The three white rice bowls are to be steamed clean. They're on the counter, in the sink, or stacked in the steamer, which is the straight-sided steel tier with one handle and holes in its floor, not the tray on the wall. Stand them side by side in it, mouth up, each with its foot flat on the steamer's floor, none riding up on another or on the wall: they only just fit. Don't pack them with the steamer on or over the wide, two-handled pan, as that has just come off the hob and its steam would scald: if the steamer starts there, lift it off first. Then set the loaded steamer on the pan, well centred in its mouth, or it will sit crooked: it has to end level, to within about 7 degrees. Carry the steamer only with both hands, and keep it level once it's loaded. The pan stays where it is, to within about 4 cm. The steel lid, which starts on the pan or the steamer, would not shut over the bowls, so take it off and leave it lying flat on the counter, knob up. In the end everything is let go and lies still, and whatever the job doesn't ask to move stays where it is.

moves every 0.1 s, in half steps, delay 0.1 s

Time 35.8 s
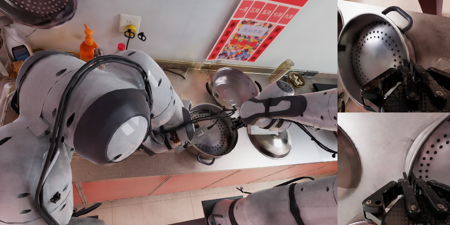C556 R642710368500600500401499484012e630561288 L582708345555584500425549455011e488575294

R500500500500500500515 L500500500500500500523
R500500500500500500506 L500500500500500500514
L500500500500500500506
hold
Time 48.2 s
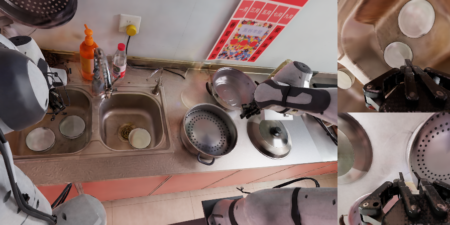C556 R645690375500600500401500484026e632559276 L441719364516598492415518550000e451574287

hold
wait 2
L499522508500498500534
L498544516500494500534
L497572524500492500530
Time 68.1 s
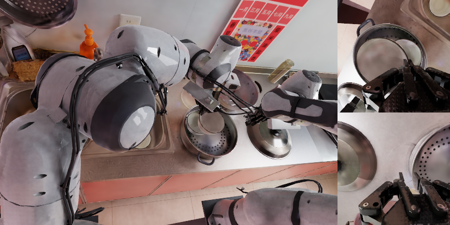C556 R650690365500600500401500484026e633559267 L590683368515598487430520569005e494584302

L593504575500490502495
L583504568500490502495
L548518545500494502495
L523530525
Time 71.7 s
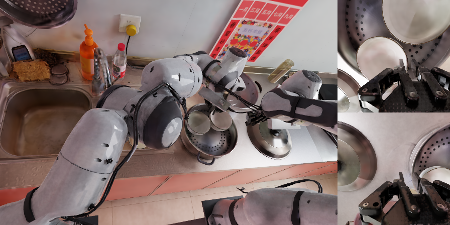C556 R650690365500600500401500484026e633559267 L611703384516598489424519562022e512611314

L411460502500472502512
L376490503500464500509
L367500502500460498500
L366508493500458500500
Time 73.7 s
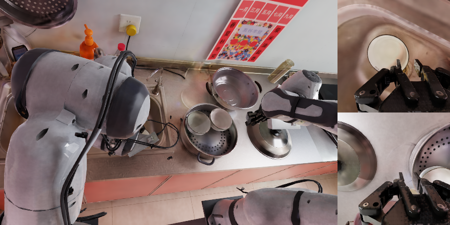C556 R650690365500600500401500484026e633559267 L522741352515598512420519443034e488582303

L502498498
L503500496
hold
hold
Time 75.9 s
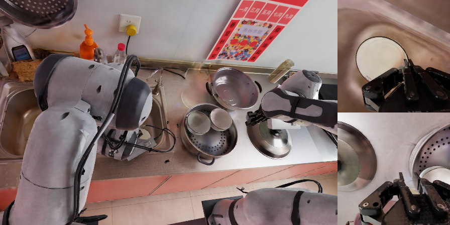C556 R650690365500600500401500484026e633559267 L522754352515598511420518443005e490592311

L498410498
L497394494
L495388493
L495390493
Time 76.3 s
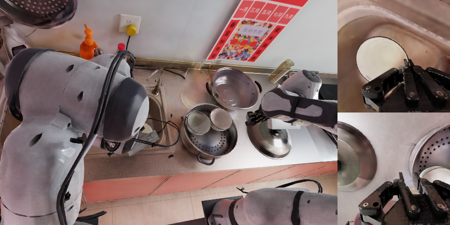C556 R650690365500600500401500484026e633559267 L522736352515598512420519443005e486578298

L501392494
L505392493
L525394491500504498495
L544398488
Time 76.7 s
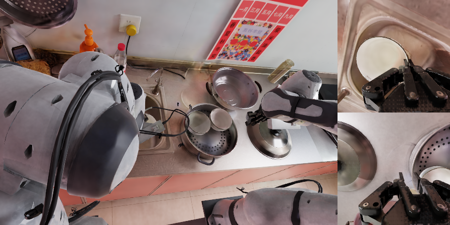C556 R650690365500600500401500484026e633559267 L522713352515598512420519444005e483565277

L577408484498508500495
L595414485498510500495
L609422487498508500495
L607428487500510500495
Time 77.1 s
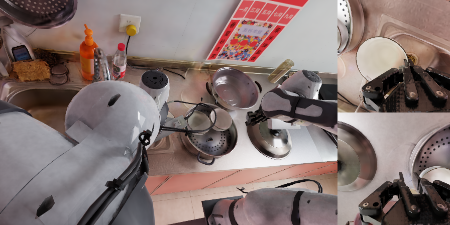C556 R650690365500600500401500484026e633559267 L539693348516598511416519449005e487561259

L613442485500510500495
L619452488498510500495
L625474487498510502495
L628488492500510500495
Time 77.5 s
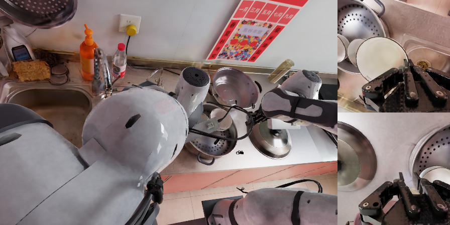C556 R650690365500600500401500484026e633559267 L567681344517598509412519457005e490562261

L628504492500510500495
L628512492500510500495
L616514496500508502495
L603514498500506502495
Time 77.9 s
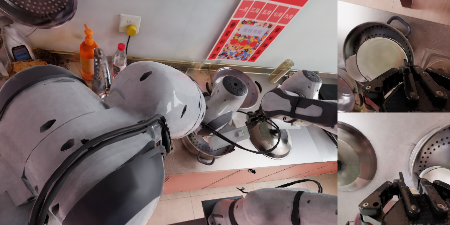C556 R650690365500600500401500484026e633559267 L590683341518598507409519463005e493566275

L562524503
L532534502
L505524505
L505504505
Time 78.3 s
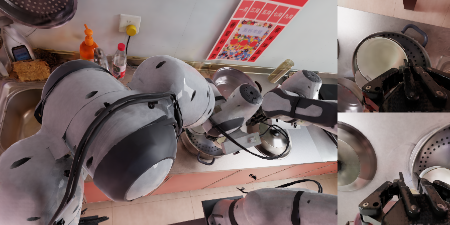C556 R650690365500600500401500484026e633559267 L602690340517598506408518465005e498572286

L504494503
L502496502
hold
hold
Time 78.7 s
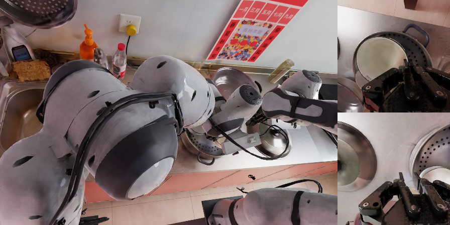C556 R650690365500600500401500484026e633559267 L602689341517598507408518465005e499572286

hold
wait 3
L500524500
L502546500
L504562501
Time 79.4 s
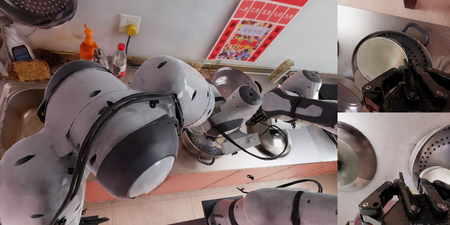C556 R650690365500600500401500484026e633559267 L602691341516598507408518465005e499573287

L504560503
L500540502
L502526500
L500520500
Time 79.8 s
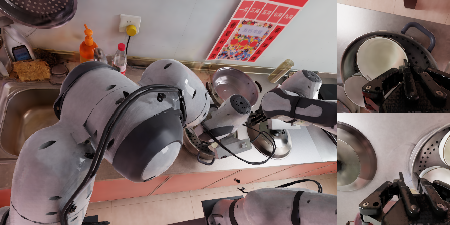C556 R650690365500600500401500484026e633559267 L602702341517598506408518465005e502578292

L500522500
L502514500500502498517
L502502500500502498517
L498500498500500500516
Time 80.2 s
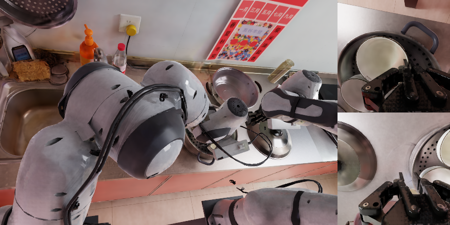C556 R650690365500600500401500484026e633559267 L603705341517598507408519466010e503579293

L498502498500500500507
hold
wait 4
R486514502500504500500 L492474499
R471526504500508500500 L486448500500500498500
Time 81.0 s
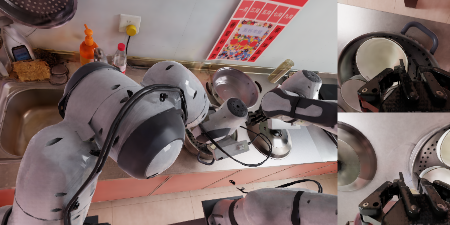C556 R650690365500600500401500485026e633559268 L603705341517598507408519466022e502578292

R463534507500508500500 L449436503498496486512
R467528507500508500500 L417446505496494473512
R483514504 L396472510497496465509
R494502501 L431488505497498477500
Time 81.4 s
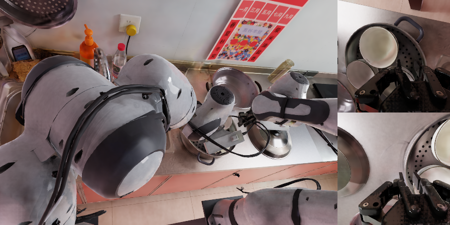C556 R643696366500600499400500490026e632559272 L590694343530595507412530463034e492570285

L454490498497498479500
L465486501497498481500
L440498510499496478500
L447504507499498478500
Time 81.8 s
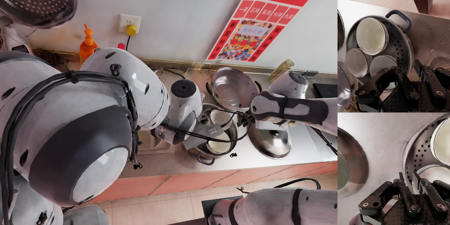C556 R643696366500600499400500490026e632559273 L578692345543590507419542460034e481567283

L483516504499498482500
L508532503499500492500
L524520499
L512502502
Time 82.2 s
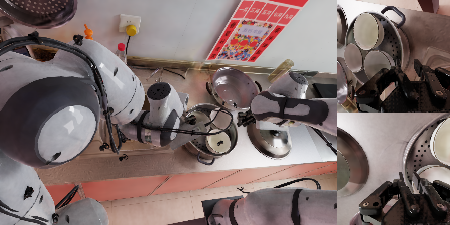C556 R643696366500600500400500491026e632559272 L574696345552585507423550459034e471571290

L497496506
hold
L504496499
hold
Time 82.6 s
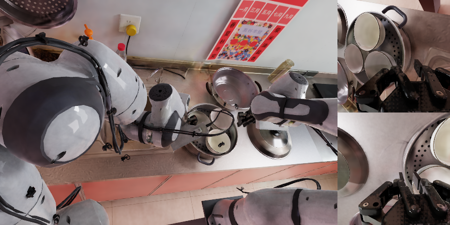C556 R643696366500600500400500491026e632559272 L574696346552585507423550459034e472571290

hold
hold
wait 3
R500524500 L514520502
R500548500 L526540502
